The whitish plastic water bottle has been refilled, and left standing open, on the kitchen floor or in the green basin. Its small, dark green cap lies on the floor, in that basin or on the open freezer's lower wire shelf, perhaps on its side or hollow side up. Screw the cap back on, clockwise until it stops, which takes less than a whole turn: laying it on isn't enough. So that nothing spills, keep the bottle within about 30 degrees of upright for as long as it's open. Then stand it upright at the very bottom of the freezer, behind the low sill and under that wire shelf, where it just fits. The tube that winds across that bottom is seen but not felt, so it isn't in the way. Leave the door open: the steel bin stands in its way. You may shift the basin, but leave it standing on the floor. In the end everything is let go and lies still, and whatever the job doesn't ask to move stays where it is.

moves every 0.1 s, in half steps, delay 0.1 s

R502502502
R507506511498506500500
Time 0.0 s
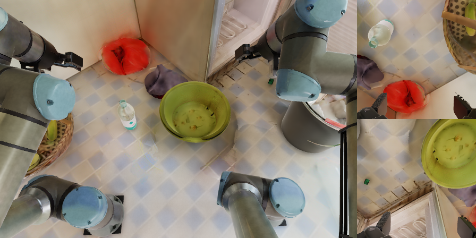C560 R560627374496587548400499493088 L413630369498589546400498499088

R516512522494514503500
R526520535492524505500
R535522547490530505500
R544532558488538505500
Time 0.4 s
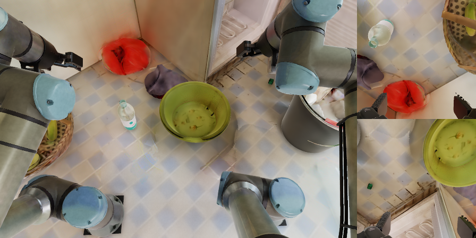C560 R563629378499589546400498502088 L413630369498589546400498499088

R551538565486544505500
R556548571488550503500
R561554578488552503500
R563564582488556501500
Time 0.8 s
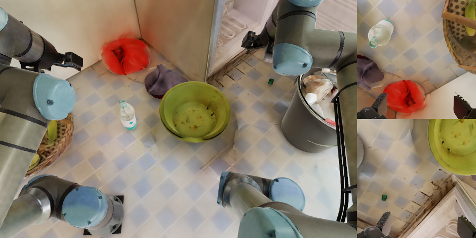C560 R571635388506592539404496526088 L413630369498589546400498499088

R567572585490560501500
R567580585492564497500
R569586585492564497500
R567592581493564495500
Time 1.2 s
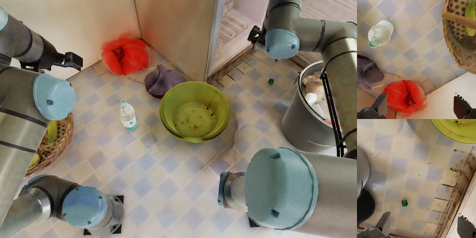C560 R584650405520594526423499563088 L413630369498589546400498499088

R568598577495564492500
R566602573499562488500
R564604570501560488500
R559604564503556486500
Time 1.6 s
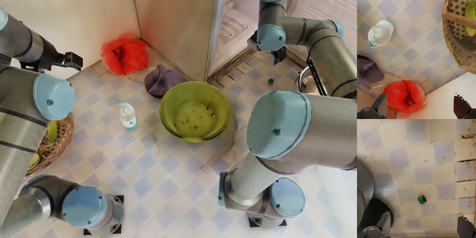C560 R596668418533594513453504588088 L413630369498589546400498499088

R554604557503554486500
R549602549504550483500
R545598542504546483500
R540590536506540483500
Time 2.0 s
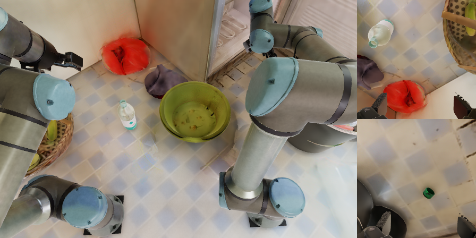C560 R606686428544590502485505599088 L413630369498589546400498499088

R535580530506536485500
R529570525507530487500
R522558520505524489500
R515542512503516492500
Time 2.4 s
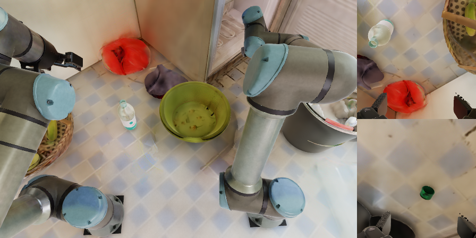C560 R612700433551586495507502600088 L413630369498589546400498499088

R509526507503510494500
R504510504
R500504502
hold
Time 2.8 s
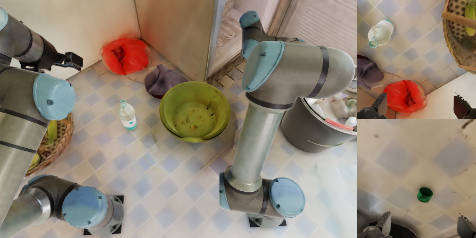C560 R614704435554584493513500599088 L413630369498589546400498499088

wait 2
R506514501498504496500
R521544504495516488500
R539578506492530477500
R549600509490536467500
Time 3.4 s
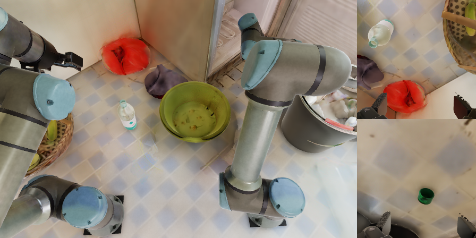C560 R616709435557581488519501598088 L413630369498589546400498499088

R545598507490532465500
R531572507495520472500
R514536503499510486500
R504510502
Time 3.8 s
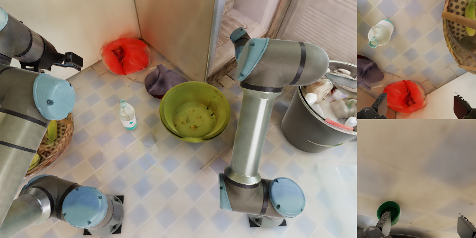C560 R623725436568569474536500593088 L413630369498589546400498499088

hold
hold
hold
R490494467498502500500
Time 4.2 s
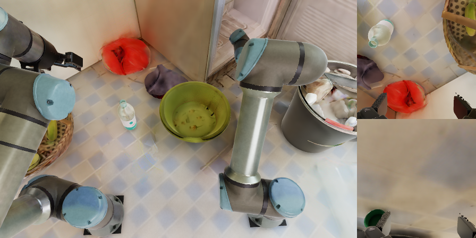C560 R623725436568568473536500593088 L413630369498589546400498499088

R471488398498506496500
R462482369497508494500
R475486412499506494500
R493492475
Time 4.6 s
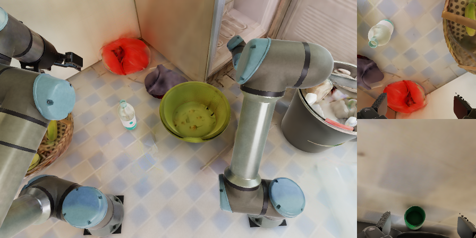C560 R619724422569566470539501592088 L413630369498589546400498499088

hold
hold
hold
R504502500500498498467
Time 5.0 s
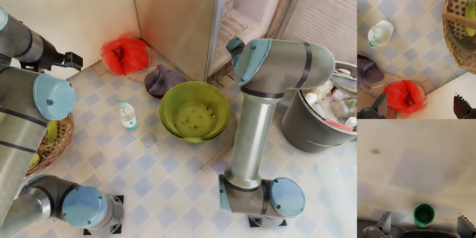C560 R619723419569566470540500592088 L413630369498589546400498499088

R508504497500498498467
R510508495500498498467
R509510493498500498483
R508510495
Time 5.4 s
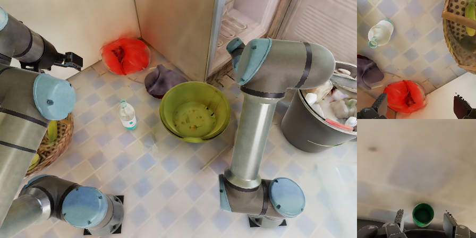C560 R620724418570565470539500592055 L413630369498589546400498499088

R508508495498500498500
R508506497
R508506497500498498500
R506508497
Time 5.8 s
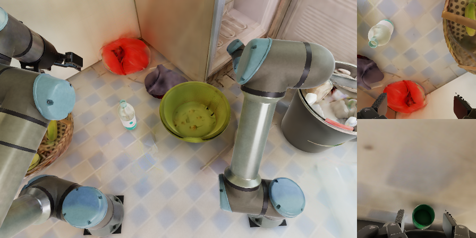C560 R621725418571564470539500592054 L413630369498589546400498499088

R506506495498498498500
R504506496
R506506495
R504506496
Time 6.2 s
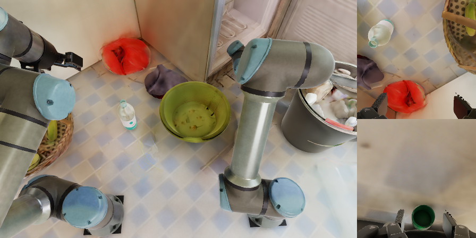C560 R622725418572563470538500592054 L413630369498589546400498499088

R506506495500500498500
R504506496
R506506497
R504506498498500498500
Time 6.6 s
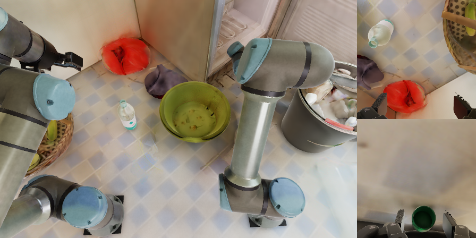C560 R623726417572563470538500592054 L413630369498589546400498499088

R506506497
R504506496
R504504498
R504504498
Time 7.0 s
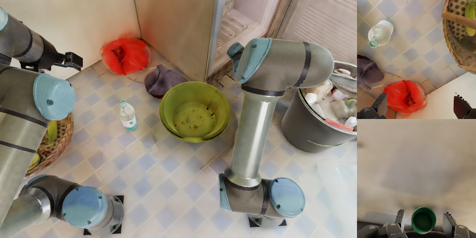C560 R623727417573562470538500592054 L413630369498589546400498499088

R502502498500498500460
R500502498500498500460
R500502498500498500460
R500500500500500498462
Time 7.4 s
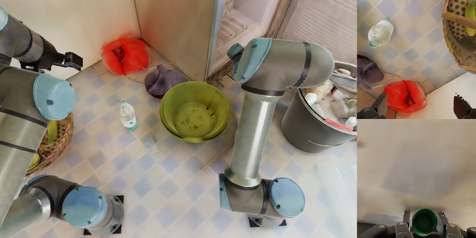C560 R624727417573562470538500593035 L413630369498589546400498499088

R500498500500500500468
R500500500500500500468
R500500502500500500468
hold
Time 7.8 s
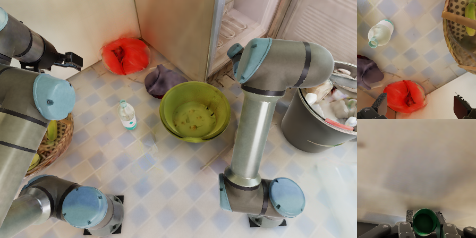C560 R624727417573562470538500593032 L413630369498589546400498499088

hold
hold
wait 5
R483468492506486495490
R466436483511472491490
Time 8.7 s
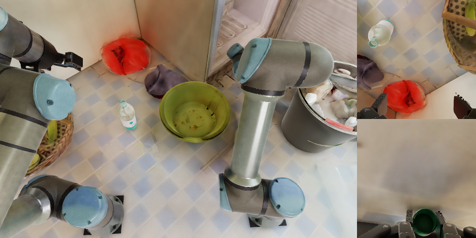C560 R624727417573561471537499593032 L413630369498589546400498499088

R453408477517460488490
R456406479517460488490
R453408477517460488490
R449410475515460486490
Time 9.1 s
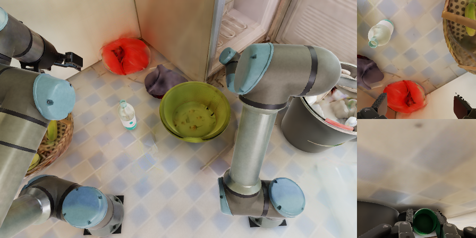C560 R616712414581558494515489598032 L413630369498589546400498499088

R443416470517460486490
R438422468517460486490
R430428463517460488490
R426432462515460488490
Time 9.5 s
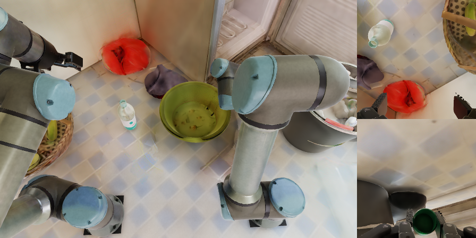C560 R606698409584550521489478597032 L413630369498589546400498499088

R419436458515460488490
R419440458517462486490
R415440457517462486490
R417440456517462488490
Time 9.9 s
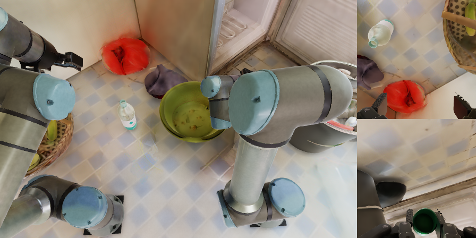C560 R591687402579540546464471589032 L413630369498589546400498499088

R415440457515460488490
R417442456517460488490
R415442457517460486490
R417440456517460486490
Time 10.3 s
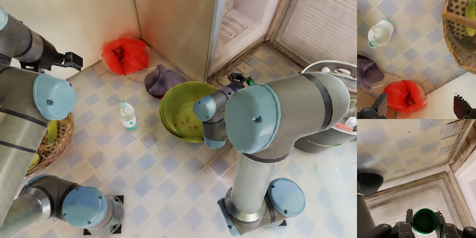C560 R576676394568529568441466573032 L413630369498589546400498499088

R415442457515460486490
R415442457515460488490
R415440455517460488490
R415440455517460488490
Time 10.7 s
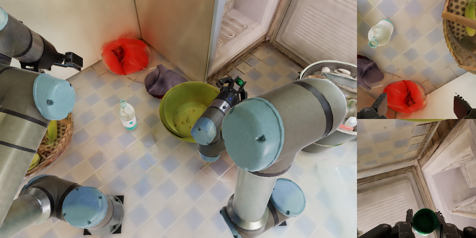C560 R560665387550516585422465553032 L413630369498589546400498499088

R415440455517460486490
R415442457515462488490
R417442456517462488490
R417440454517460488490
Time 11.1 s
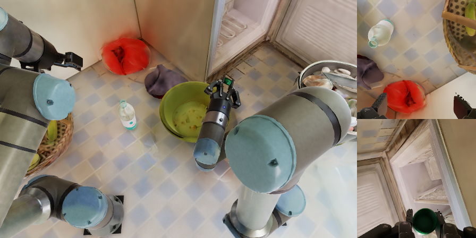C560 R545655379528504596410467528032 L413630369498589546400498499088

R417440454517460486490
R415440453517460486490
R415442453517462488490
R415442453517460488490
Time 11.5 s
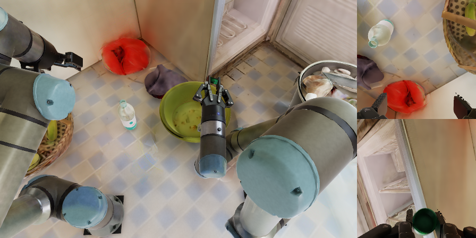C560 R529644371504492600404473501032 L413630369498589546400498499088

R415440455515460488490
R415440455517460486490
R415440453517462488490
R417442452517462488490
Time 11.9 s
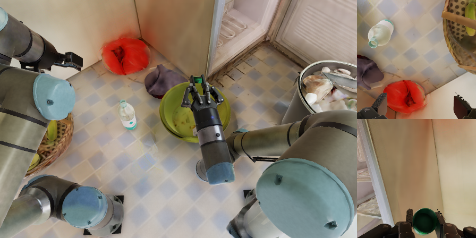C560 R514634363478483596405482475032 L413630369498589546400498499088

R417440452517460488490
R417440452517460486490
R415442453517460486490
R415440453517462488490
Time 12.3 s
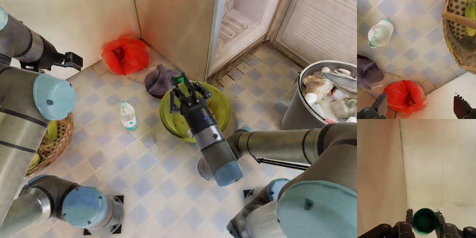C560 R498623354453477585413493451032 L413630369498589546400498499088

R447462471511476493490
R479482488506490497490
hold
hold
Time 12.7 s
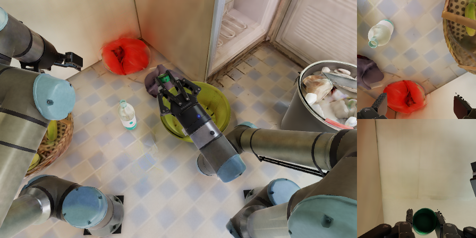C560 R489617350441474577421500439032 L413630369498589546400498499088

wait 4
L510500501496504500500
L540500502488518497500
L586498499473538495500
L630496492461556490500
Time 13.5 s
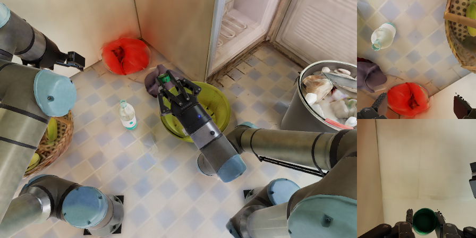C560 R489617350441474577421500439032 L417630369501591542400499505088

L661488483450568487500
L680480471446574482500
L689466458443576476500
L690456448445574472500
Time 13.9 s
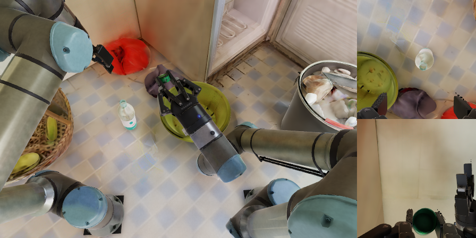C560 R489617350441474577421500439031 L445627366521597508411515543088

L681446445446566467500
L664442449450556469500
L638444455457544470500
L607454467467532477500
